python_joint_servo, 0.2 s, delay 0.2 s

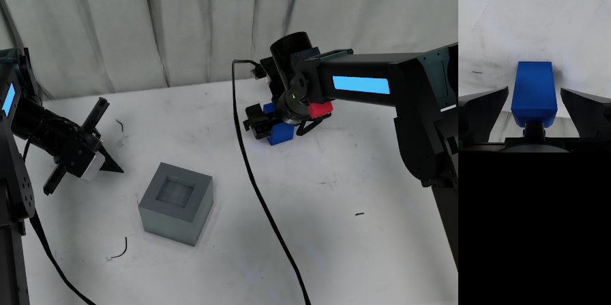R joints 15 143 103 -22 1 1, 548 -113 41, 44 10 -89, -23 97 -1, 71. L joints 6 161 137 -88 44 165, 457 180 82, -19 -72 -66, 57 -63 53, 0. Camera -63 70 783, 60 -9 -80, -14 -99 0
right.servo_j([0.255, 2.496, 1.792, -0.392, 0.021, 0.010])
right.gripper.move(0.071)
left.servo_j([0.112, 2.808, 2.391, -1.539, 0.775, 2.880])
left.gripper.move(0.000)

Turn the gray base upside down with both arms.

right.servo_j([0.253, 2.485, 1.786, -0.370, 0.013, 0.001])
left.servo_j([0.114, 2.814, 2.384, -1.557, 0.783, 2.875])
